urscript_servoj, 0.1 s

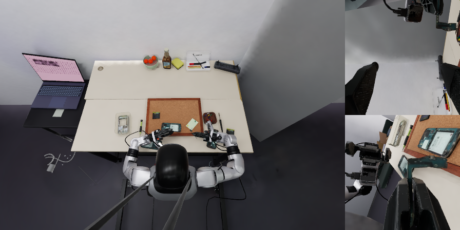R joints -24 -65 12 5 91 60 45, 255 -121 123, 25 93 -25, 39 -34 -86, 5. L joints -20 31 -8 2 68 -61 17, 258 14 163, 27 -94 18, 19 -13 -97, 70. Camera -46 -2 1002, 44 1 -90, 1 -100 -1
servoj([-0.4210, -1.1264, 0.2101, 0.0932, 1.5858, 1.0483, 0.7801]) # right
rq_move(238) # right
servoj([-0.3574, 0.5483, -0.1343, 0.0408, 1.1791, -1.0706, 0.3026]) # left
rq_move(35) # left

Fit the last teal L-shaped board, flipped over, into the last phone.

servoj([-0.3411, -1.1799, 0.1330, 0.0662, 1.6071, 0.9890, 0.6562]) # right
rq_move(251) # right
servoj([-0.3349, 0.6332, -0.1079, 0.0927, 0.9188, -1.0953, 0.1788]) # left
rq_move(33) # left
